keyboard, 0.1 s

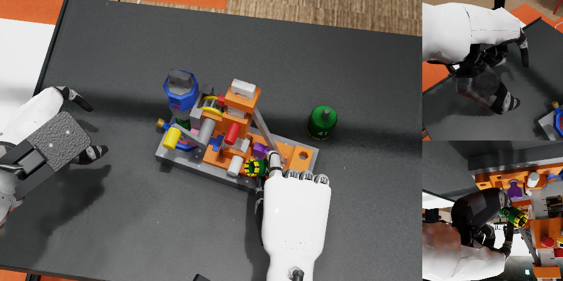R 71 659 252, -17 55 82, 16 -80 58, 23, tips 11 83 183, 0 123 182, -11 82 116, -28 85 117, -46 87 119. L -156 638 300, 55 81 23, 39 -1 -92, 58, tips 6 -66 187, -4 -142 183, -16 -84 118, -33 -83 117, -51 -87 118. Camera 765, 0 91 41, 100 0 0

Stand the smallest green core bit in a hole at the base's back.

R> d6 r2 w2 e2 j4 x23 L> z4
